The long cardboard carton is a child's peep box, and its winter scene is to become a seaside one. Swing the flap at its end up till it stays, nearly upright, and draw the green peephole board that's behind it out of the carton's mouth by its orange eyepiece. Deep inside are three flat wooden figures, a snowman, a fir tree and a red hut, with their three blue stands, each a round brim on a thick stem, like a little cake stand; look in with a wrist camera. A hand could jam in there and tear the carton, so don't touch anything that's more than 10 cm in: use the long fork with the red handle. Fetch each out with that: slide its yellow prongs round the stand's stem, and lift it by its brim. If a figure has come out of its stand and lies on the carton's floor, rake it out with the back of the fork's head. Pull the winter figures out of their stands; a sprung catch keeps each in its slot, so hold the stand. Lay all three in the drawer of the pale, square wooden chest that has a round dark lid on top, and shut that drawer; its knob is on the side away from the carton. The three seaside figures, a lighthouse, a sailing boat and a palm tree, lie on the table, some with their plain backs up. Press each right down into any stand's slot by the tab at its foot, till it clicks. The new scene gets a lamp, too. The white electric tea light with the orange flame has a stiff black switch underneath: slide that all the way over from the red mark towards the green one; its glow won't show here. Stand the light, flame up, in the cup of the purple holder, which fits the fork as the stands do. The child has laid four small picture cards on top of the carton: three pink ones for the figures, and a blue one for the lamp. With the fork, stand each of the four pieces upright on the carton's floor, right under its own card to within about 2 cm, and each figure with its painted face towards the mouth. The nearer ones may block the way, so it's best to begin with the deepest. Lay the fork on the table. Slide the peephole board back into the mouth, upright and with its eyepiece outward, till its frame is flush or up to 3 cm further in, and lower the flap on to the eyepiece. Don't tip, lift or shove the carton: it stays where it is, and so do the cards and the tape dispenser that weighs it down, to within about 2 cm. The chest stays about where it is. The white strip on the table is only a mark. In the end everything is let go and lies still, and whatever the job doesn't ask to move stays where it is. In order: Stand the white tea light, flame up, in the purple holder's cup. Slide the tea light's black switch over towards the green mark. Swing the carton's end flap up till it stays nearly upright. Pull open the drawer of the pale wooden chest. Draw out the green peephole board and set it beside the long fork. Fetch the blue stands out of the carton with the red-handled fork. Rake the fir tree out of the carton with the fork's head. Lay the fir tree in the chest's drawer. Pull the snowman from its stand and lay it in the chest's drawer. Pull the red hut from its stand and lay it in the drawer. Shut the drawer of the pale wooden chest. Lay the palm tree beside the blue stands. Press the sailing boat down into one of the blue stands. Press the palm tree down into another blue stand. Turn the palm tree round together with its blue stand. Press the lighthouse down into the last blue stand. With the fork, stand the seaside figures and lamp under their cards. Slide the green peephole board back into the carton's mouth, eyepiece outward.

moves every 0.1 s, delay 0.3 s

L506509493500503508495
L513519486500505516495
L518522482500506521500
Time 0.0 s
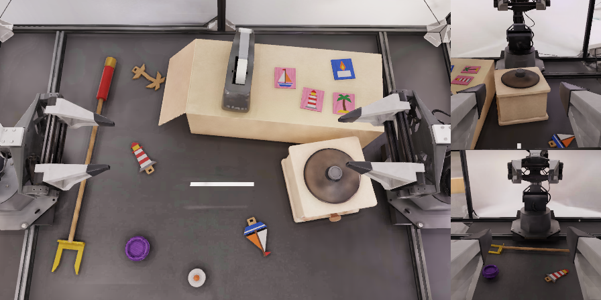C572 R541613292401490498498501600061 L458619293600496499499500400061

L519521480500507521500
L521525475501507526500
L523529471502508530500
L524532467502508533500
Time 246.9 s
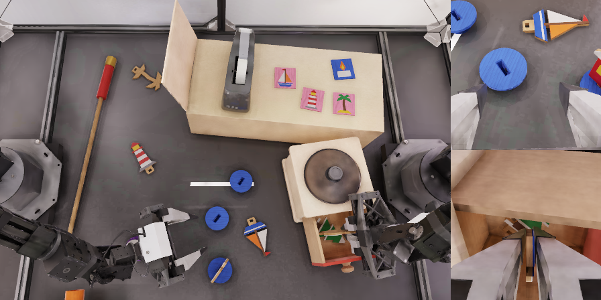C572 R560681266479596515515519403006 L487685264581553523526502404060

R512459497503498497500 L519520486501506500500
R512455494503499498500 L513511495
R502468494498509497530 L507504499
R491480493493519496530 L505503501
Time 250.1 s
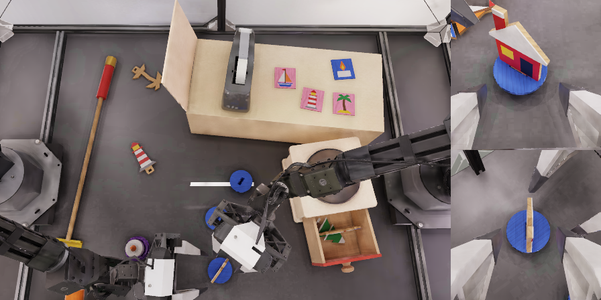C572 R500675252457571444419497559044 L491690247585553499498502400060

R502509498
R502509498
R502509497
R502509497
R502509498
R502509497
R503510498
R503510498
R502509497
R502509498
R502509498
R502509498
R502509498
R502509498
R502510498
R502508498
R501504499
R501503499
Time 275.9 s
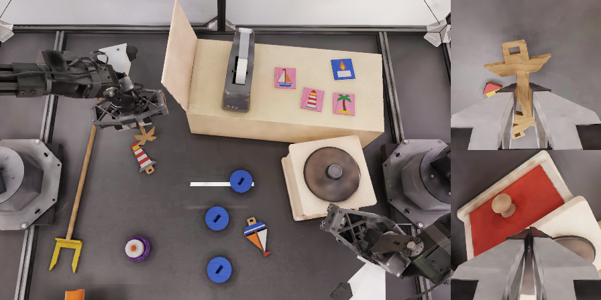C572 R553664270484593532411472536000 L451687327504600503598495521008

R490475509480527516500 L500507456503536500493
R490475509480527516500 L507507464504535500493
R489474509480526516500 L513507468504535501493
R489474509480526516500 L524507477504536502493
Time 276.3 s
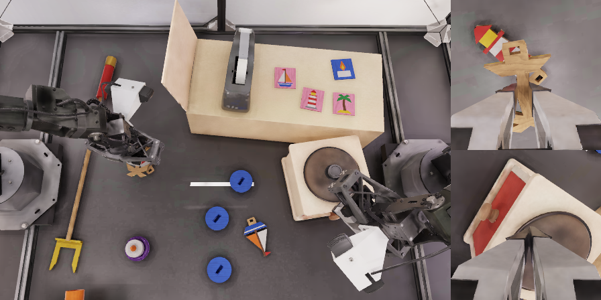C572 R550654275472595516438469572000 L451688306510599503595491470008

R489475510480526516500 L535505482504536502493
R489474510480525516500 L548505492504535504493
R488474510479525516500 L558506498504534506493
R491483505486516510500 L565506509501533508493
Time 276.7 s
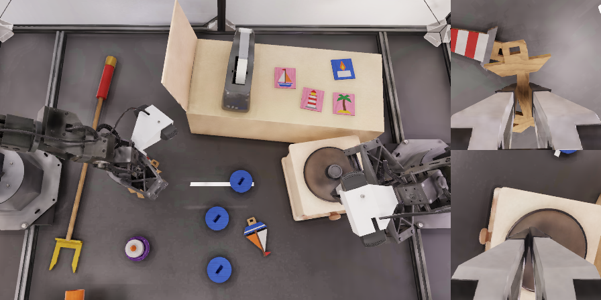C572 R548647280459591508468478592000 L456689297511599503576493436008

R494492500493507505500 L568507517499532510493
R495498496 L548515518498520508493
R495499495 L527523514498509505493
R496499495 L511522506498503502493
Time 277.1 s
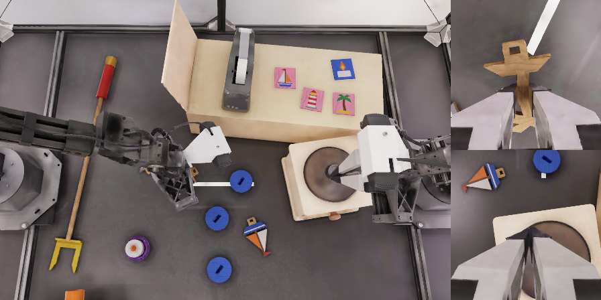C572 R545638285445583503500496600000 L478690296505600502535500406008

R496499496 L506518502
R496499495 L503511501
R496499496 L502506501
R496499496 L502503502
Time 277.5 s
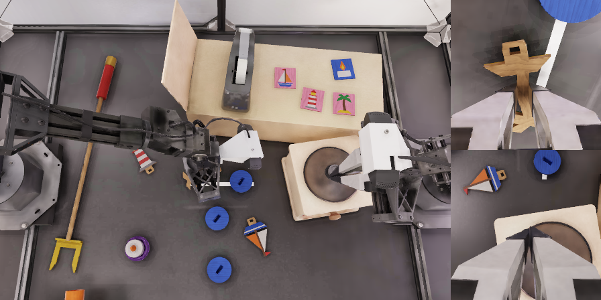C572 R545638285444583503500497600000 L487696300499600500521500402008

R496499496 L501503502
R496499495 L502502502
R496499495 L502502502
R496500496 L501502502
R496500496 L501502502
R496500496 L501502502
R496500496 L501502502
R497500496 L501502501
R497499496 L501502501
R498497497 L500502501
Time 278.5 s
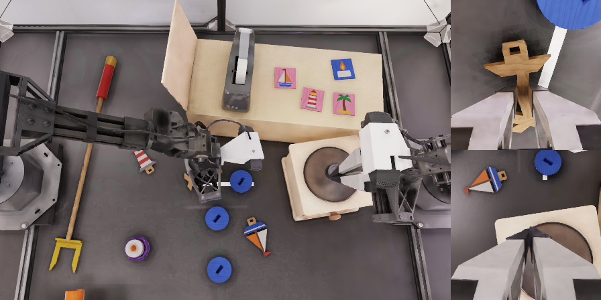C572 R545638285444583503500497600000 L487697300499600499521499402008

R498497498
R498497498
R498497498
R498497498
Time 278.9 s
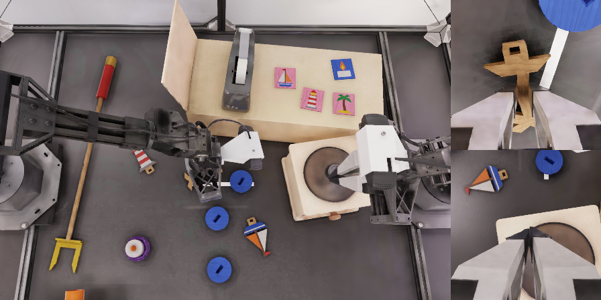C572 R545639285445583502500497600000 L488698300499600499521499402008

R498497498
R498497498
R498497498
R498497499
R498497498
R498497498
R498497498
R498496499
R498497499
R498497499
R498497499 L501498500500500500525
R498497499 L500498500500500500525
R498497499 L500496501500500500519
R498497499 L500495500
R499498499 L501476500
L502458499
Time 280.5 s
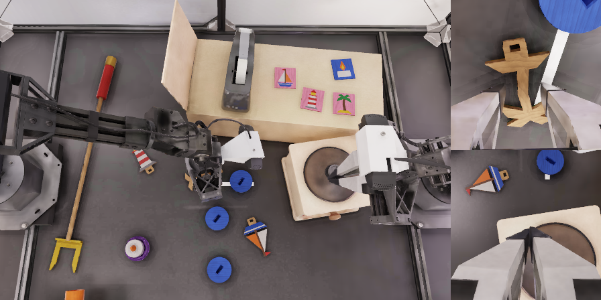C572 R544639284444583502500498600000 L488698300499600499522499402030

L512454489501513501529
L522460479501524502529
L527474469502533504517
L528487463502536505500
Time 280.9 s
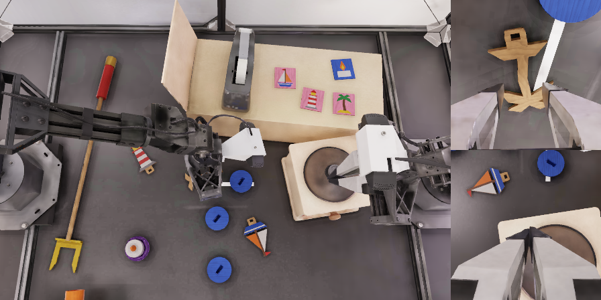C572 R544638284444583502500498600000 L488691300497600499520499402037

L528493463502537506500
L526495464503537506500
L526495466503537505500
L526495465502537504500
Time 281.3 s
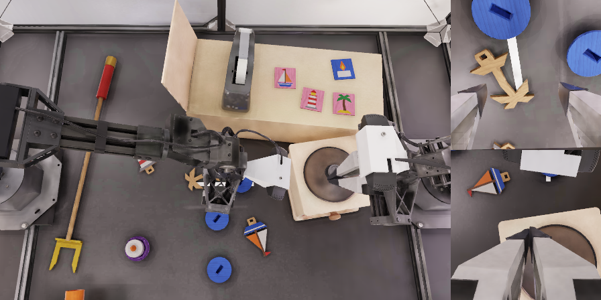C572 R544638284444583502500498600000 L497683291493600502482500402059

L525495465502536504500
L525494465503536503500
L524493464503537502500
L524493463503537501500
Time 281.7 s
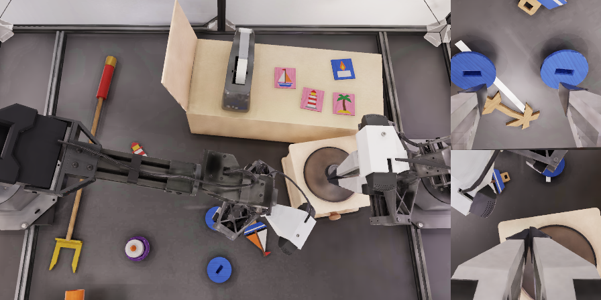C572 R544638284444583502500498600000 L507682280488599508440500420059

L517510473502528500500
L510528485502520499500
L505522494501510499500
L501510499500504500500
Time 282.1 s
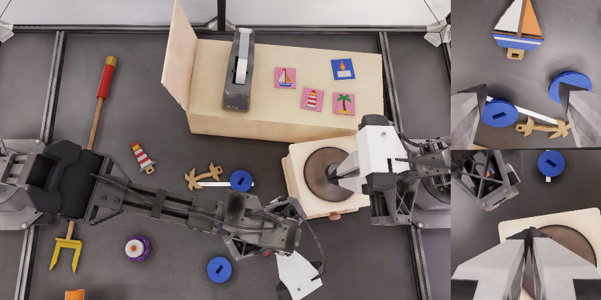C572 R544638284444583502500498600000 L515683269490598516411498454059

L498501498
L498499498
L498498498
L498498498
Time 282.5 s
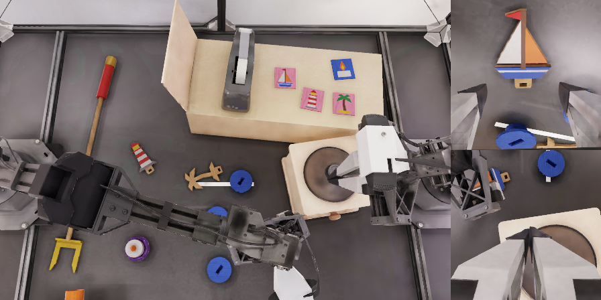C572 R544638284444583502500498600000 L517689267493598518406499465059

L498497498
L498497498
L498497498
L498497498
L499497498
L499497498
L498497498
L499497498
L498497498
L499497498
L499498498
L498497498
L499497498
L499497498
L499497498
L499497498
L498497498
L499497498
L499498499
L499503498
L498509498
L499512498
L498514497
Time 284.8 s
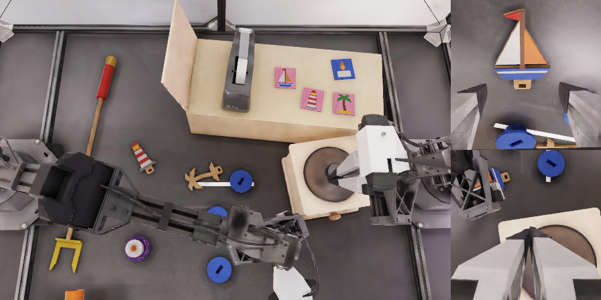C572 R544638284444583502500498600000 L517690267492598518406499466059

L498514497
L498514498
L498513497
L498512497
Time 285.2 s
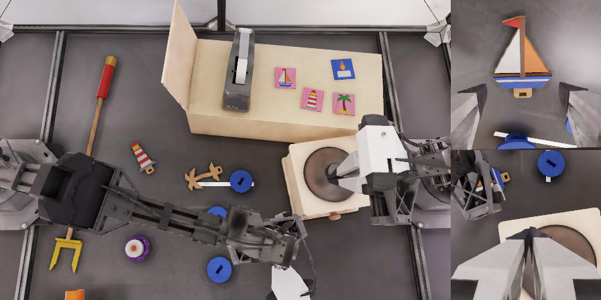C572 R544638284444583502500498600000 L517693267493598518406499466059

L498513497
L498513498
L498510498
L497506500
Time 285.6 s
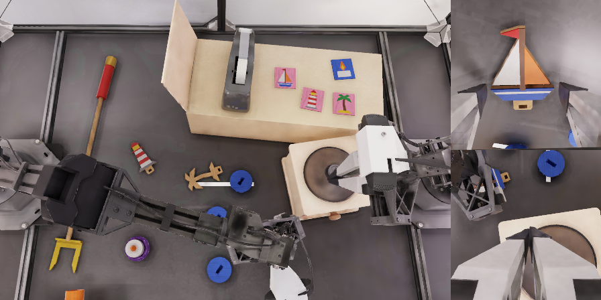C572 R544638284444583502500498600000 L517697267493598517406499466059

L496505504
L495504506
L493505507
L494505507501499501460
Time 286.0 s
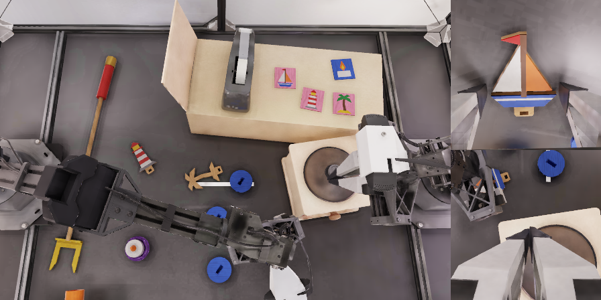C572 R544638284444583502500498600000 L517699267494598518406500467059

L495505505501499501460
L497505505501499501460
L497505505501499502460
L496505505501499502460
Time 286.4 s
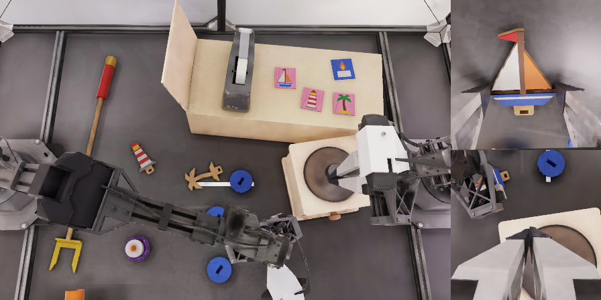C572 R544638284444583502500498600000 L517699267495598517406501467054

L496505504
L497505505
L497505505
L497506505
L497505505
L497506505
L497505505
L497505505
L497506505
L497505504
L497505505
L496485499498496496490
L495466492496493490490
L495462484492489478490
L494465475488488469490
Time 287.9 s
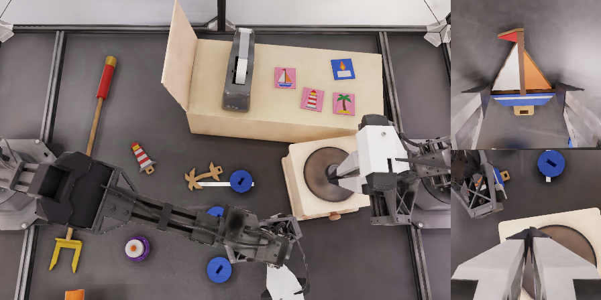C572 R544638284444583502500498600000 L516699267495598517406501467054

L492472470484489466490
L489477470482490466490
L487480475479490468490
L486481478477491469490
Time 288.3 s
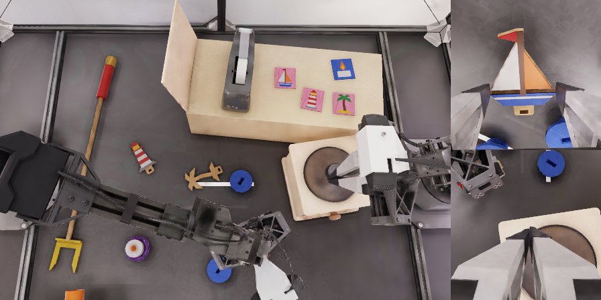C572 R544638284444583502500498600000 L514691264512599511412516455054

L484482480474493471490
L483483482472495472490
L483484485472497475490
L483484488472498478490
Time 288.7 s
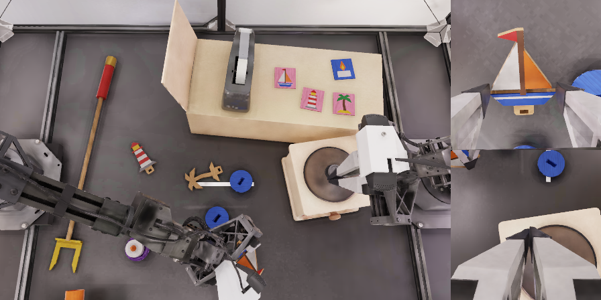C572 R544638284444583502500498600000 L510685254552585490432534436054

L482485490472500481490
L483485494472501482490
L483484497472503483490
L483485498472505484490
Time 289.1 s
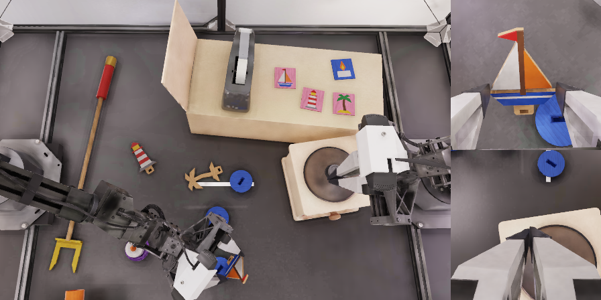C572 R544638284444583502500498600000 L504680248574559467444528422054

L485508500477506489490
L487528501482505493490
L491527501490503498490
L493516501495501500490
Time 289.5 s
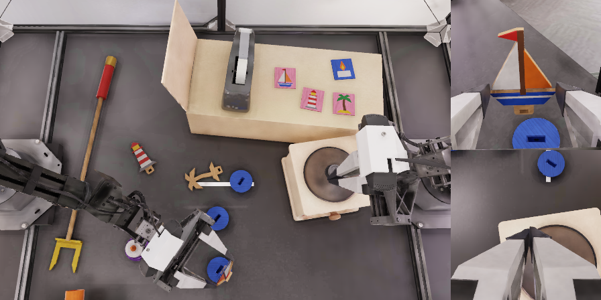C572 R544638284444583502500498600000 L500674246581532451445514418054

L496508502
L496507502
L496507502
L497507503
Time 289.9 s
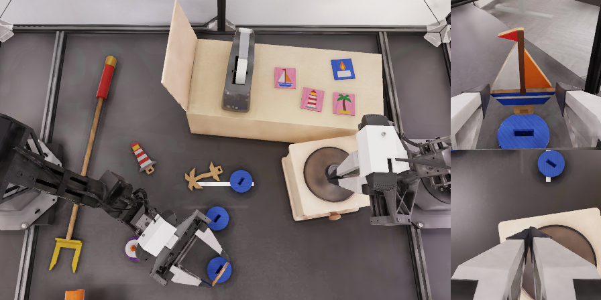C572 R544638284444583502500498600000 L498679246581518443442506419054

L497508503
L496507502
L496507502
L497507503
L496507502
L496507502
L497507502
L497507503
L497507503
L497507503
L496507502
L496507502
L496508503
L497507502
L497507503
L496507502
L496508503
L496508503
L497507502
L498510502
L499513503
L499512503
L501511503
L502511502
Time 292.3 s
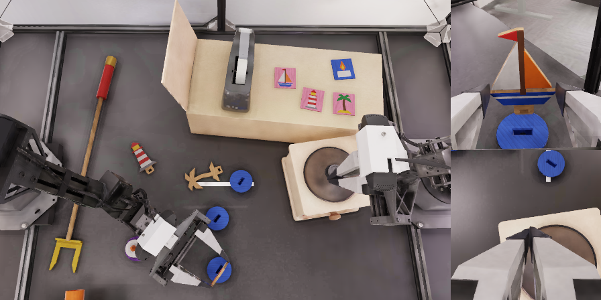C572 R544638284444583502500498600000 L497680246580518443442505419054

L503510502
L502507502
L501505503
L501503503
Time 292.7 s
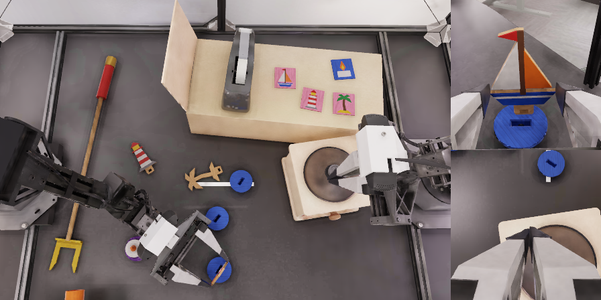C572 R544638284444583502500498600000 L497683246580519443442504419054

L501503503
L501504502
L501503502
L501504502
L500504502
L500504502
L500503502
L500503502
L500504502
L500503502
L500502502
hold
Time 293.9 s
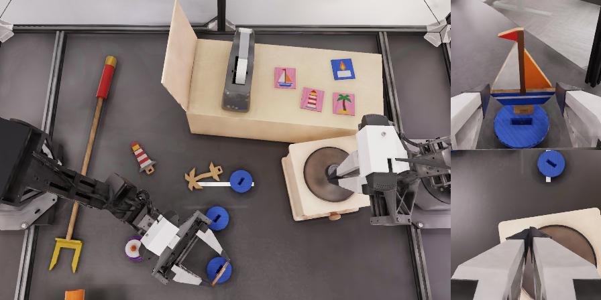C572 R544638284444583502500498600000 L498684246580518443442504419054

hold
hold
hold
L501502499
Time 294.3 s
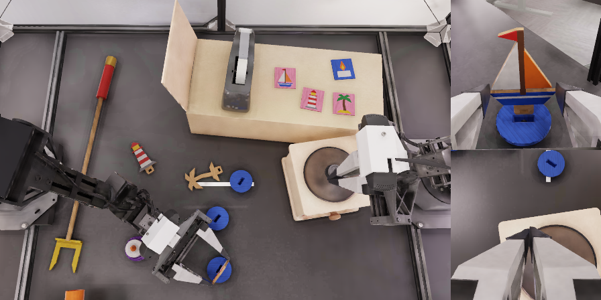C572 R544638284444583502500498600000 L498684246580519444442504419054

L501504498
L501505498
L502505498
L500507498
L499509498
L498510498
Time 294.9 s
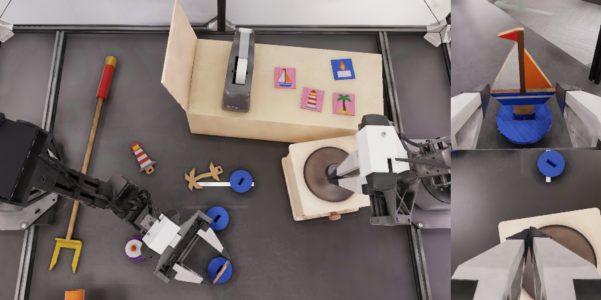C572 R544638284444583502500498600000 L498685246581518444442504419054

L497513498
L497514498502501503490
L500500500500500500490
L500500500
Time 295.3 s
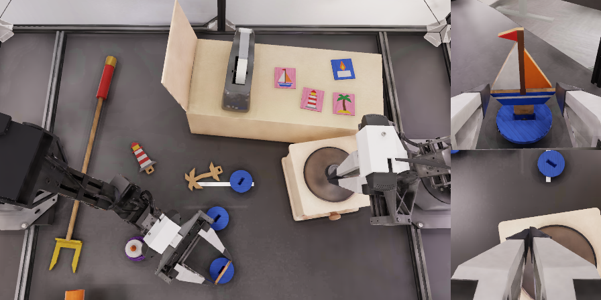C572 R544638284444583502500498600000 L499685246581515444442504418054

hold
L499502500
L500495499502500503490
L500487498503501505490
L499487498502501504490
L499489498
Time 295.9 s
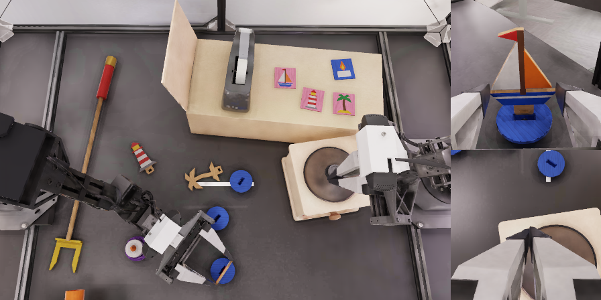C572 R544638284444583502500498600000 L500685246581515444442505418054

L498495499
L498495499
L499494499
L498495499
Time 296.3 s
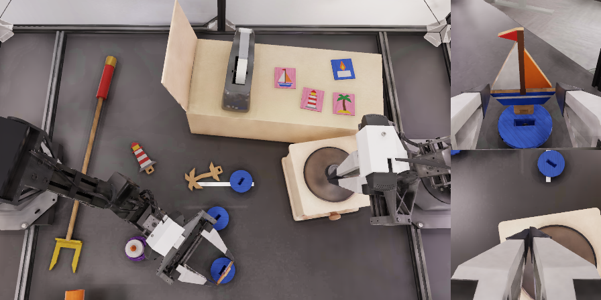C572 R544638284444583502500498600000 L500683246580520444442505419054

L498495499
L498495499
L498495499
L498495499
L498495499
L498497500
L499497500
L499497500
L499498499
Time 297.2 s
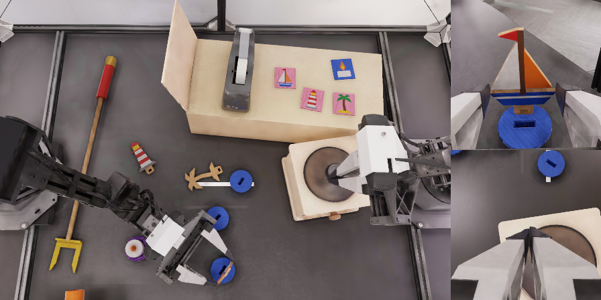C572 R544638284444583502500498600000 L500682246580520444442505419054

L499497500
L499497500
L499498499
L499497500
L498497500
L498497500
L499497500
L499497500
L499498500
L499497500
L498499500
L498503501
L498505501
L498508502
L497510502
L497508502
L498506501
L498507500
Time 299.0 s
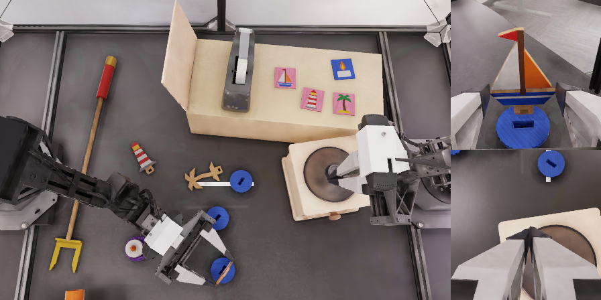C572 R544638284444583502500498600000 L499682246580518443442504419054

L498506501
L498506501
L498506501
L499506500
L499506501
L499506501
L499506501
L498506500
L498506500
L499505501
L499505501
L499504501
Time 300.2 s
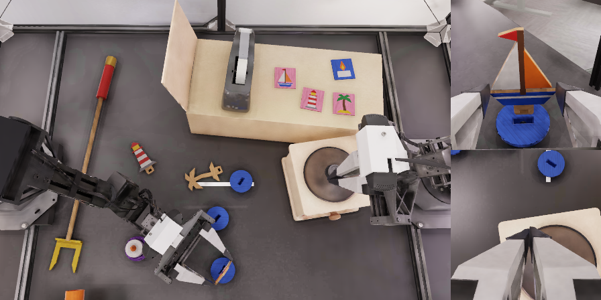C572 R544638284444583502500498600000 L499683246580519443442504419054

L499504501
L499503500
L499504500
L499504501
L499504501
L500503501
L500502501
L500502500
L500503501
L499504501
L500506503
L499508503
L500508503
L500508502
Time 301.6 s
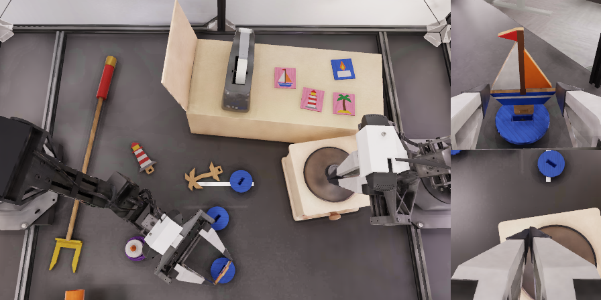C572 R544638284444583502500498600000 L499684246580519443442504419054

L500507500
L500507500
L501506500
L501507500
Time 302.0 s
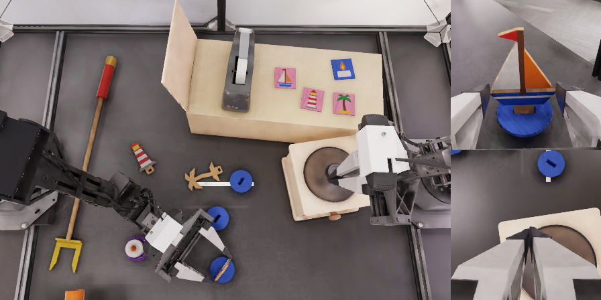C572 R544638284444583502500498600000 L499686247580520444442504419054

L502507500
L502508500
L503506499
L502509500
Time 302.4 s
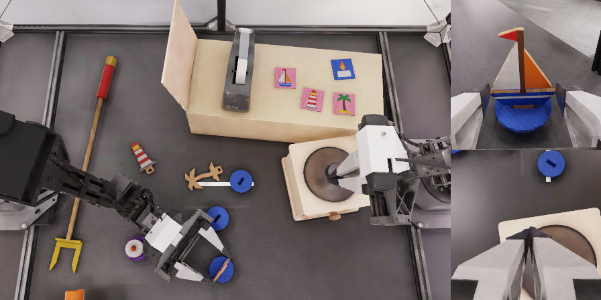C572 R544638284444583502500498600000 L498688247580519443442504419054

L502510500
L500512500
L500514501
L500500500500500500490
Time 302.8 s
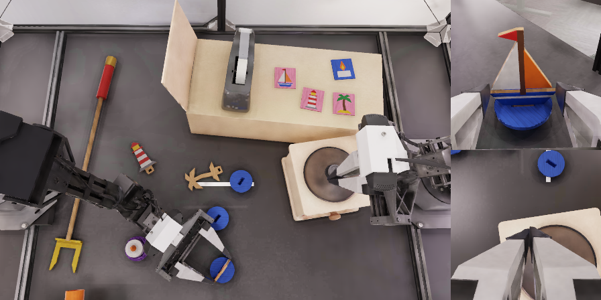C572 R544638284444583502500498600000 L499689247580517443442504419054

L500500500
hold
hold
L500503499
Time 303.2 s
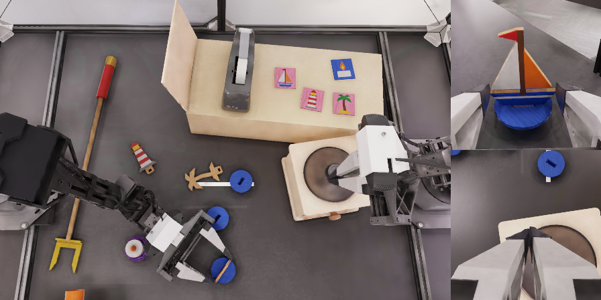C572 R544638284444583502500498600000 L499689247580516443442504419054

L500505500
L500507500
L500508499
L500510499
L500511499
L499514500
L499515501
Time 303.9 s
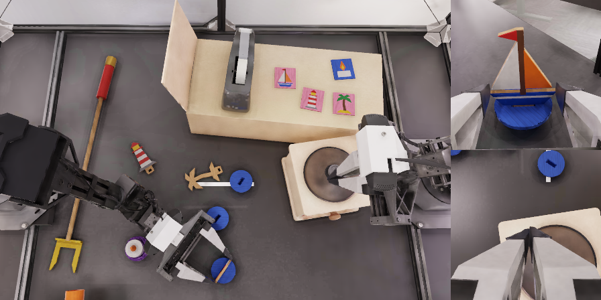C572 R544638284444583502500498600000 L499689247581515443442504419054

L499516501
L500500500500500500490
L500500500
hold
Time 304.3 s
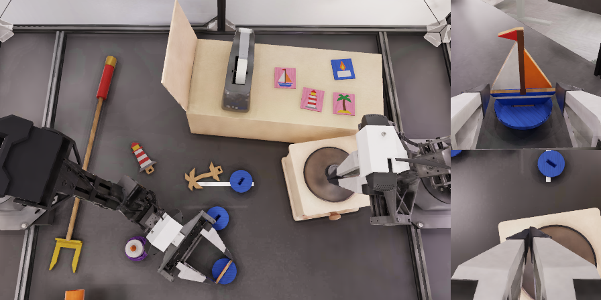C572 R544638284444583502500498600000 L500689246581513442441504419054

L500502500
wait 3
L500502500500500500514
L500502501500500500507
L500502500500500500506
hold
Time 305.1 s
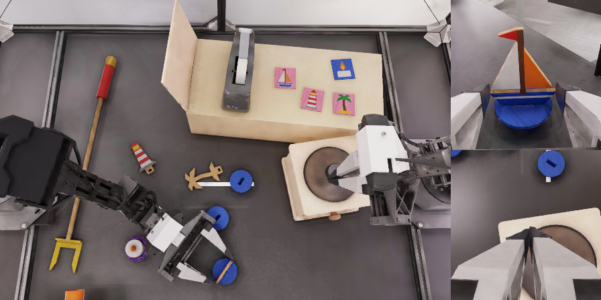C572 R544638284444583502500498600000 L500689246581513442441504419054

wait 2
L489487508
L478473516
L482465522511498499472
L490466522523497498472
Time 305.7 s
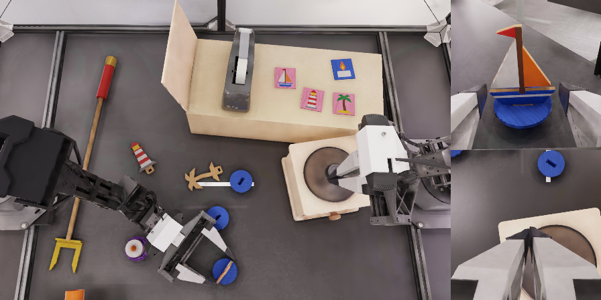C572 R544638284444583502500498600000 L499689247580514442441504419060

L494478518531499498483
L494489517534500499500
L495498516535502500500
L494501514535503501500
